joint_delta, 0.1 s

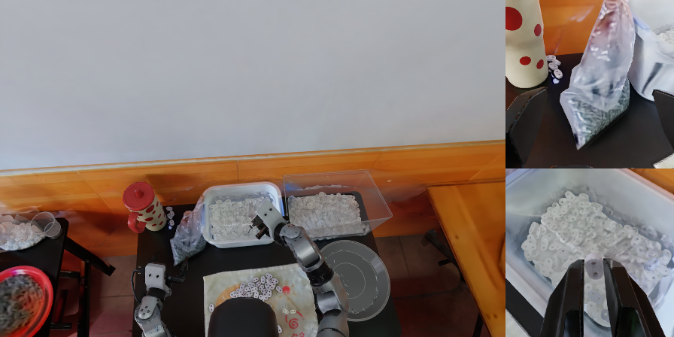R joints -60 -25 16 -1 26 67 25, 384 -30 155, 55 57 -61, 70 -72 -3, 12. L joints -4 6 32 -30 -1 37 -43, 288 221 117, 93 -22 -30, -21 -98 5, 82. Camera 36 2 1076, 49 -2 -87, -3 -100 1

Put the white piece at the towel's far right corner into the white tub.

R393673443723437539305488
